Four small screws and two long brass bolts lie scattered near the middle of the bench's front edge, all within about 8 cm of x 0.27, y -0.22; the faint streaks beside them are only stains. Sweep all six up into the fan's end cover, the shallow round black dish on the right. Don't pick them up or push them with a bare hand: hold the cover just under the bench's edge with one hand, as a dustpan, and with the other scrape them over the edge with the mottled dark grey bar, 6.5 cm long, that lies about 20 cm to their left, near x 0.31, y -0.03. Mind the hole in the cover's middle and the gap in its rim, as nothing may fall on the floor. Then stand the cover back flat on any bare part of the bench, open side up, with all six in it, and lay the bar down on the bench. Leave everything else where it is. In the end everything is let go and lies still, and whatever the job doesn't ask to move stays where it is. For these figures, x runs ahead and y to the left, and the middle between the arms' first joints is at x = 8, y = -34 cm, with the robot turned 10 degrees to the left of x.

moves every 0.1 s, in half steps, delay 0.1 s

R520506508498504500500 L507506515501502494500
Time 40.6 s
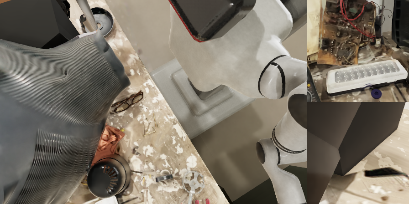C580 R412679360463582457422498563062e491635385 L515679179419557489487502599062e578639242

R540512519496506503500 L514512530502504489500
R578528534494512503492 L526522558502506481491
R602536541493518503492 L536530579503506475491
R624544539490522502489 L543538596504508469486
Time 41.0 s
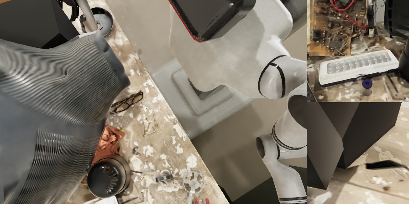C580 R425683366458580457426497568056e504637382 L520682189426566492491502600055e579640247

R630542532491522504493 L547542605505508464491
R628540518491522504491e653488450 L543538596506508468489e526502558
R618536510491522504494e672450481 L537532585505506473493e530498551
R590526511493516503494 L533522553502504481494
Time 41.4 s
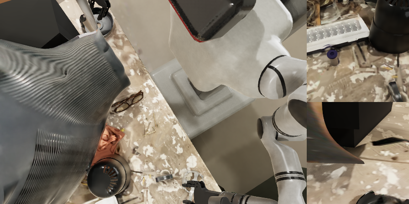C580 R451691369449575458436499577045e533636375 L528690209444583499499501600041e582641257

R565518520498514500500 L522516539502502487500
R528508507498508500500 L512508518501500494500
R509502504 L502502510e515496505
Le516496501
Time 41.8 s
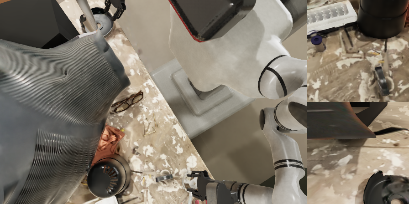C580 R457692371447574460440500580043e544630374 L530692213447585500499499600039e583641261

L506500497
L504500497
hold
hold
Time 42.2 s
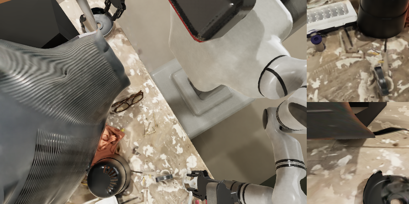C580 R456692370446574459440500580043e546629373 L530692213448585499498500600039e583641262

hold
R493508483497504505500 L484514499499494496500
R483518467492508512500 L464528501501486494500
R476530452487516519494 L436540506501478496500
R470536441486522521494e536470497 L424550507501474494500e501500518
R476536452487518517494 L449546502499480494500
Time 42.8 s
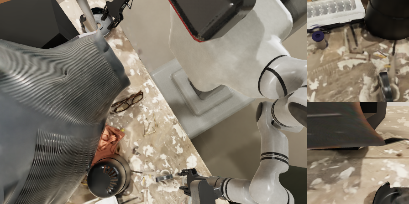C580 R451697358434563459447500585038e550627372 L519699214452587493485499599039e581642264

R481534473492514514500 L478540494499490494500
R480532481495510507500 L489536496502494498495
R482528483 L486532501500498500495e517496491
R484528491498500500495e480510524 L490532502500500500495e524494489
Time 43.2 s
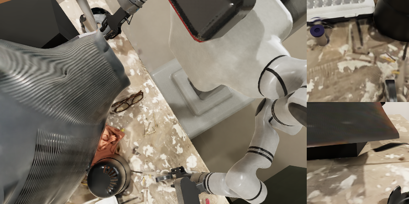C580 R448704355428558462453500588036e550626373 L515707213454588491480500598035e582641264

R488528490498498500495e479508527 L503532495
R491516498 L503520495
R496504499 L500506502
L498502502
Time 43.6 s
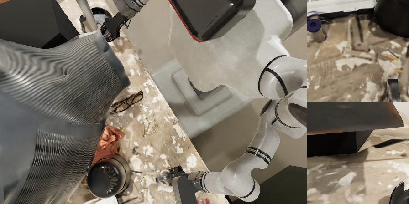C580 R446708353428557461452501588032e548628375 L515711213454588490480500598033e584641263

hold
Le507498497
Le507498497
hold
hold
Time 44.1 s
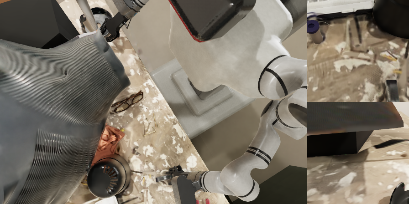C580 R446708354428558461452500588032e548628376 L515711213454588491480500598033e585641263

hold
hold
R500500500500500500468 L500500500500500500467
R500500500500500500468 L500500500500500500467
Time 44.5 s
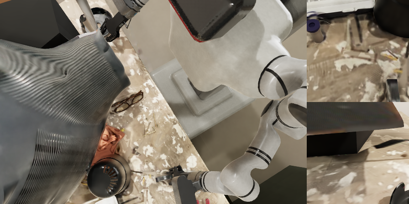C580 R446708354428558460452500588020e547628376 L515711213454588491480500598021e585641263

R500500500500500500480 L500500500500500500479
L500500500500500500485
L500500500500500500485
L500500500500500500485
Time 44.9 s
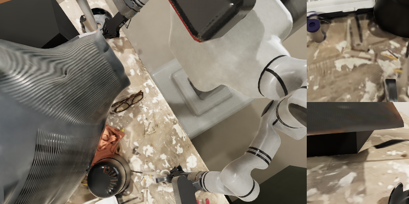C580 R447707353428557460452500588004e549626376 L515711213454588491480500598015e585641262

R512484500500498500498 L500492500500504500490
R526468499500494500498 L500484500500508500490
R557472501500484500498 L498470498498514500490
R578484505502474500498e523458544 L496462499498518500490e540482441
R607494506500464498498e517456556 L498462500498520500490e546476432
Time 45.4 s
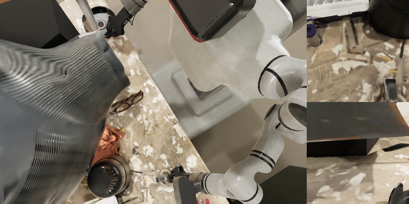C580 R456703353433557453442499582004e551622380 L514706215453588495488499599015e588639257

R627500506500456498497 L507466495496524499490
R636502506500454498497 L505476503498526500490
R635500502500454498498 L502482510500530500490
R633502503500454498497 L505486513500532500490
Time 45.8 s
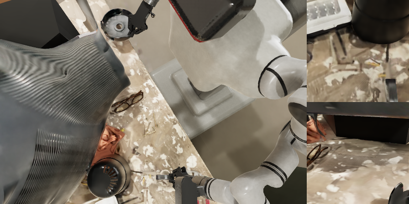C580 R483703353452558434419499558004e552616389 L516701216453588503506499600015e594635247

R631502501500454498497 L505486515498536500490
R619510493498448498498 L505488517500536500490
R610520489497442496497 L505488517500536500490
R593534478499434496497 L505486517498536500490
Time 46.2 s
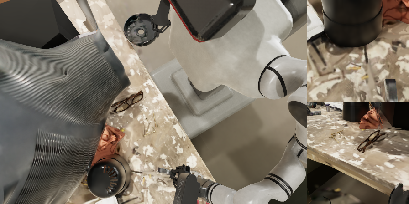C580 R508706352480558421403501525004e546616396 L517699219455588515531500595015e595632240

R586544471499428496497 L506486519500538500490
R577542455497428496497 L506488519500538500490
R573538443497430496497 L503488518498536500490
R567530424497440494497 L504488520500536500490
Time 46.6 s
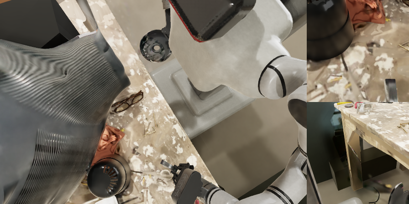C580 R526714344523557421403504475004e534622400 L518697224460588526555500584015e594629233

R562524411496450491497 L506486519500538500490
R561516394494454491497e462554450 L505486517498536500490
R561514384494454491498e455558435 L503488518500534500490
R563508374494454489497 L503490516500530500490
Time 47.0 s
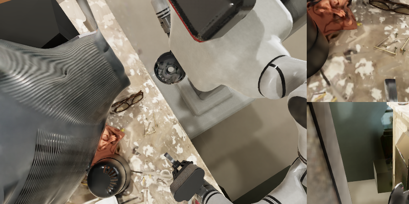C580 R541719323557552436421512440004e521633389 L520694228469588536576500565015e591627226

R562510376494454491497 L503490514498528500490
R555508383492458491497 L502492512500522500490
R550506392492462491497 L502492508500518500490
R537502419495472495498 L501494506500514500490
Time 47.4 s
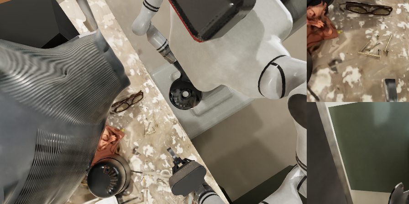C580 R551722305574546451439516422004e510641374 L521693230474588540584500555015e588625223

R527496440495480497498e424502431 L499496504500510500490
R511500471498490498498
R494502489
hold
